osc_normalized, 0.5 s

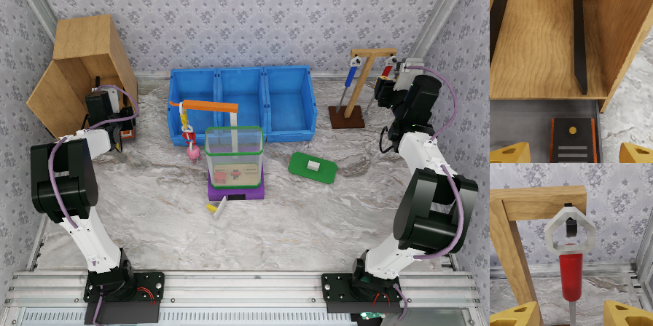R 494 -399 253, 97 -4 -26, -4 -100 0, 35. L 502 387 96, 79 13 -59, 17 -99 0, 48. Camera -153 -5 943, 49 0 -87, 0 -100 0

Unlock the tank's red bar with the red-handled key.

[0.155, 0.010, -0.030, 0.000, -0.008, 0.000, 0.23, 0.000, 0.000, 0.000, 0.000, 0.000, 0.000, -0.03]
